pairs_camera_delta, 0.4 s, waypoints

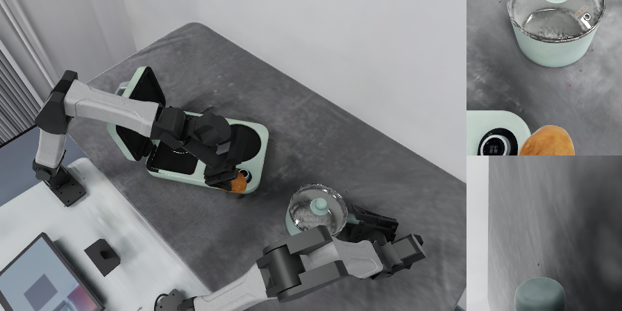R 332 168 936, 16 -43 89, -13 88 46, 56. L -10 67 905, 66 53 53, -21 81 -54, 45. Camera 918, 0 -56 -83

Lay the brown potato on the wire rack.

R: position x=-4 y=+6 z=-39 rotation rx=-0.1 ry=+0.7 rz=-1.1 grip=+6 | L: position x=-26 y=-52 z=+16 rotation rx=-0.5 ry=-3.2 rz=-7.4 grip=-45
